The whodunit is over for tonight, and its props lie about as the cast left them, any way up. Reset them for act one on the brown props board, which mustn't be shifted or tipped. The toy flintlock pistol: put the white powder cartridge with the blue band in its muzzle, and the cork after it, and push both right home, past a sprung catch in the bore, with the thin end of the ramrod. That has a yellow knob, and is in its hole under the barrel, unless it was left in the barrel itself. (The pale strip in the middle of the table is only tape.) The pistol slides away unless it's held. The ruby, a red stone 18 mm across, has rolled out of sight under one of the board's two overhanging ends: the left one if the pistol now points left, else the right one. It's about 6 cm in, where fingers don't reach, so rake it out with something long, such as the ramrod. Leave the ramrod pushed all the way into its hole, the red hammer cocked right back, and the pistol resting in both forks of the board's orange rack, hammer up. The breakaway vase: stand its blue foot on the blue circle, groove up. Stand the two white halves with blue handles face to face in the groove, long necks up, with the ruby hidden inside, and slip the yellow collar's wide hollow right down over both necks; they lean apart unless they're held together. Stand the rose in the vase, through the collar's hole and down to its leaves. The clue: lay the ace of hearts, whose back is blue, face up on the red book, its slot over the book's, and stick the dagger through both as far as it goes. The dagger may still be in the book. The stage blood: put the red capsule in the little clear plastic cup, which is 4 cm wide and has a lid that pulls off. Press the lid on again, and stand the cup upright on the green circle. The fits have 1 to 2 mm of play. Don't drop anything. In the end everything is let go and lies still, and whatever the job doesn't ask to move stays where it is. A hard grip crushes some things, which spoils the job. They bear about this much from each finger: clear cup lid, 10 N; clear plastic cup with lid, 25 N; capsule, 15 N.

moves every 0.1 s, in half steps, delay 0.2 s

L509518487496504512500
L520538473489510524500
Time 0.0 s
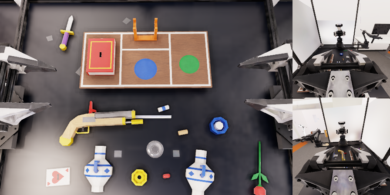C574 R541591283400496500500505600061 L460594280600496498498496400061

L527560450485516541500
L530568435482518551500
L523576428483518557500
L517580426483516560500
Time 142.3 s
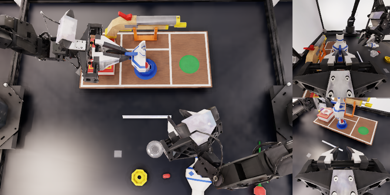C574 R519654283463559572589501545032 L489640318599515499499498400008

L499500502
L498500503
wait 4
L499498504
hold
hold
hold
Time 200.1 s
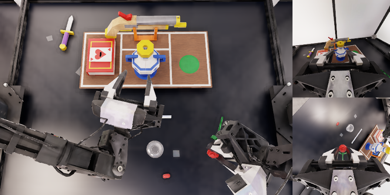C574 R537642258445583509445455571027 L497626301521519596598497479050

R474412593466522559490
R480406587463518557490
R482400581461514556490
R464398573464510543490
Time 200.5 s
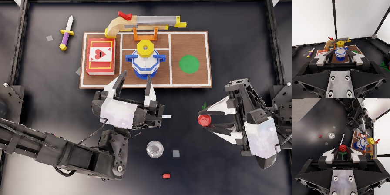C574 R530627275420559505475458588027 L497626301521519596598497479050

R447402562468508533490
R454430536480502517490
R447430545484500511490
R436420560483500513490
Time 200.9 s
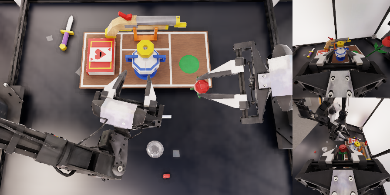C574 R525610288407538503493475596027 L497626301521519596598497479050

R434416590480504510490
R441420608475506507490
R445432616477506501490
R445444621478508496490
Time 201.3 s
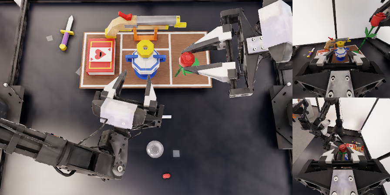C574 R516598299405532499495487599027 L497626301521519596598497479050

R435468589485506497490
R424484556491502498490
R426494523
R434494506
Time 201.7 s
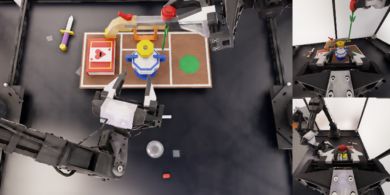C574 R506592317406535500499499600027 L497626301521519596598497479050

R455494497
R472494494
R484490498
R488486499
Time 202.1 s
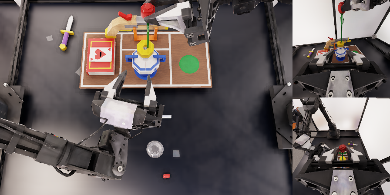C574 R498594319407536499499501600027 L497626301521519596598497479050

R490486497
R490484497
R490484497
R490484497
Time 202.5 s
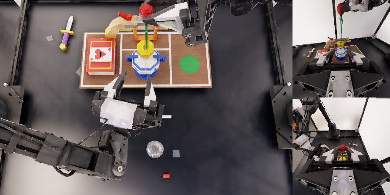C574 R497594319407536499499501600027 L497626301521519596598497479050

R492488497
R496492499
R498496499
hold
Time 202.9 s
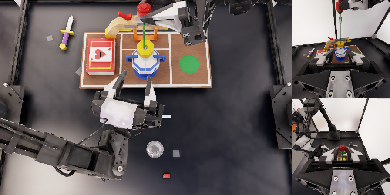C574 R496593319406535499499501600027 L497626301521519596598497479050

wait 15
R502504501502504497490
R502508504504508495490
R503510500504506495490
R504510498
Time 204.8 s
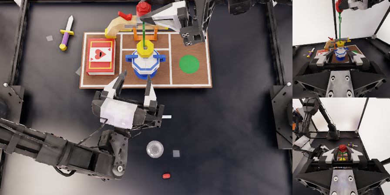C574 R496593319406535500500500600027 L497626301521519596598497479050

R506510499
R504508501
R506508499
R506508499
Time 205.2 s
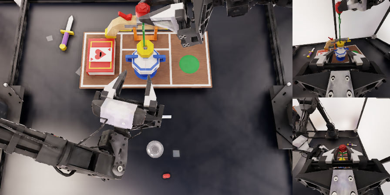C574 R496594320407536502502498600027 L497626301521519596598497479050

R506508499
R506506499
R506504499
R503502500
hold
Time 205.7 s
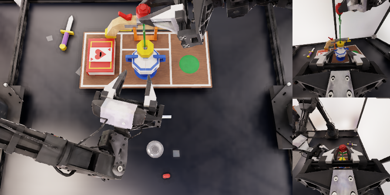C574 R496595319407537502502499600027 L497626301521519596598497479050

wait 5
R500506500
R500512500
R500516500
R500518500
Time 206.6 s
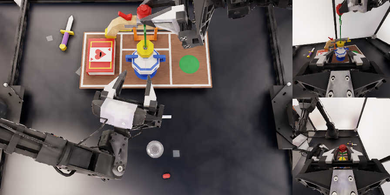C574 R497595319407537503502498600027 L496626301521519596598497479050

R499518502
R497520500
R497522500
R496524502
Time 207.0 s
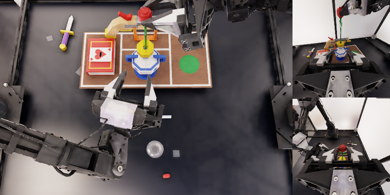C574 R497597319407536503502498600027 L496626301521519596598497479050

R497526500
R496528502
R497526500
R497528500
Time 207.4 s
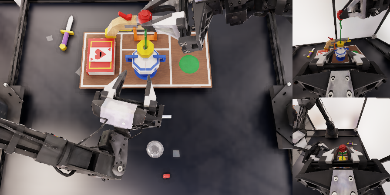C574 R497599319407536503502498600027 L496626301521519596598497479050

R497526500
R497526500
R497526500
R497526500
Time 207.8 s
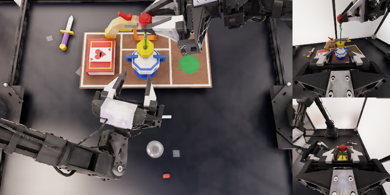C574 R497602319407536503502498600027 L496626301521519596598497479050

R497526500
R497526500
R497528500
R497526500
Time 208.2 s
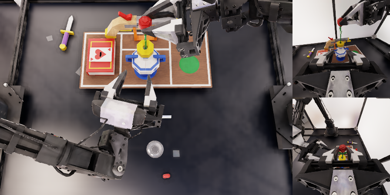C574 R497604319407536503503497600027 L496626301521519596598497479050

R498526499
R498526499
R497524500
R497526500
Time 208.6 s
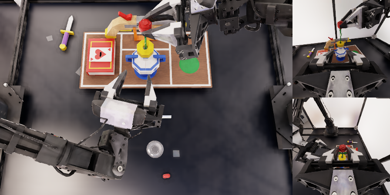C574 R497607320407536504503497600027 L496626301521519596598497479050

R498526499
R498526499
R497526498
R498526499
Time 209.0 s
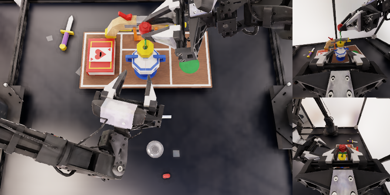C574 R497610320407536504503497600027 L496626301521519596598497479050

R498524499
R498524499
R497526498
R498524499
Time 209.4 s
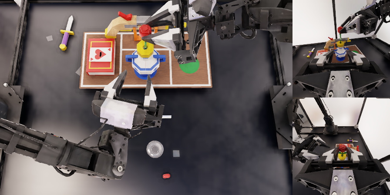C574 R497612320407536504503497600027 L496626301521519596598497479050

R498522499
R498520499
R498520499
R498520499
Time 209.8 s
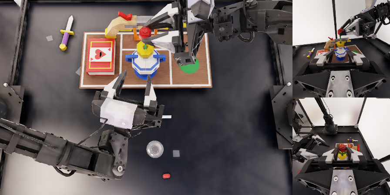C574 R497615320407536504503497600027 L496626301521519596598497479050

R498516499
R497512498
R498510499
R498510499
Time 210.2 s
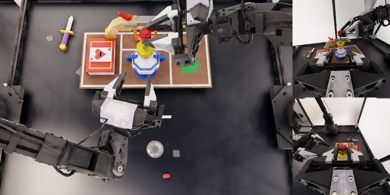C574 R497616320407536504503498600027 L496626301521519596598497479050

R498508499
R498510499
R500506500
hold
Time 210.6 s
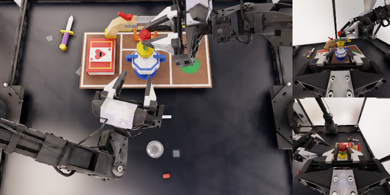C574 R497617320407537503503498600027 L496626301521519596598497479050

hold
hold
hold
R500500500500500500533 L496502509500512510486
R500500500502500501533 L491500518501524518486
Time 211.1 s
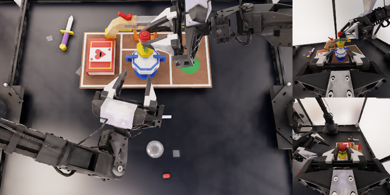C574 R496617319407537503503499600027 L496626301521519596598497479050

R500500500502500501524 L482502531504538528491
R500500500500500500505 L475504541508548536500
R510494500 L469508549513552539500
R520490500 L464512548516554539500
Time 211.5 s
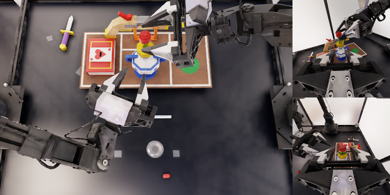C574 R497617319407536503502498600058 L495626303535521591592509463037

R534484501 L460518548520554540500
R540474502 L457520545523554539500
R543472502 L455522541529552539500
R546474502 L453524540532552538500
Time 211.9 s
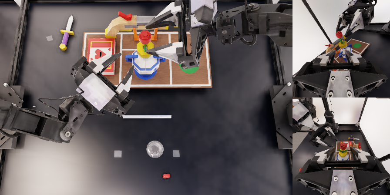C574 R500617319407537502502498600058 L489628310558523578571533437037

R539480501 L452528534533550539500
R532482501 L449532532535548541500
R519488501 L447536528536546542500
R510492500 L445540527537544544500
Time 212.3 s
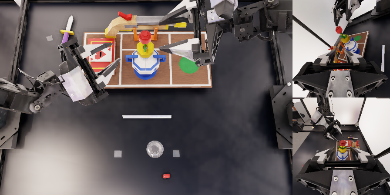C574 R507614319407537502502498600058 L481630317576524561539558428037

R503496502 L443544527536540549500
R502496501 L440546528536536552500
R502496501 L437550531537530554500
R502496501 L435550534534526558500
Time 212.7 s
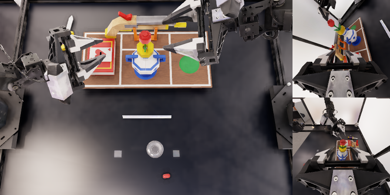C574 R508613319407537502502498600058 L472635321583532545503579439037

L434550539532520561500
L433548540529518561500
L436546540524516562500
L439540542523516564500
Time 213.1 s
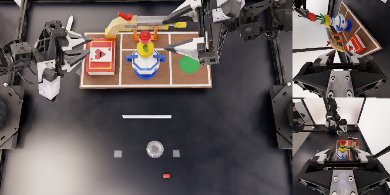C574 R508613319407537502502498600058 L461641327577549541466586461037

L444534538518518563500
L447534535513518564500
L449534532508520563500
L450534530501520563500
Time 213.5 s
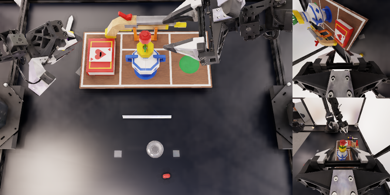C574 R509613319407536503502498600058 L450647332559569541431570481037

L447538531498520563500
L446536532495522564500
L447532535496522559500
L449530535494520555500
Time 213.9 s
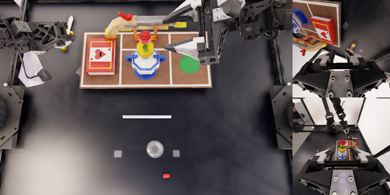C574 R509613319407536503502498600058 L441651337535586538408539497037

L457528535494514545500
L462530532494512538500
L477534525495506524500
L489534519495500514500
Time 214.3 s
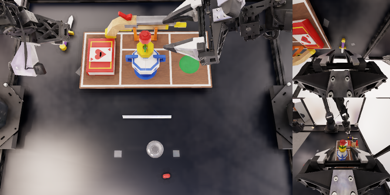C574 R509613319407536503502498600058 L432655343512593534401509510037

L497526510496498505500
L501518506
L498512503
L496510502
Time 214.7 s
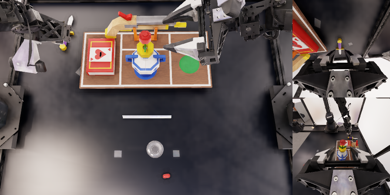C574 R509613319407536503502498600058 L431658345506594533401501513037

L496510502496496502500
L497510500496496502500
L499508502
L499504502
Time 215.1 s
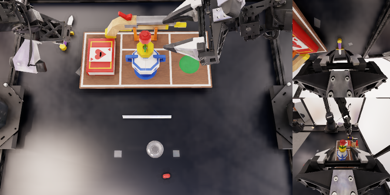C574 R509613319407536503502498600058 L430659345505594533401501513037

hold
hold
hold
hold
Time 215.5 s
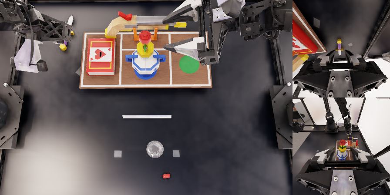C574 R509613319407536503502498600058 L430660346505595532401501512037

L504516505
L506530512
L508534516
L504524511
L504518508
L502516507
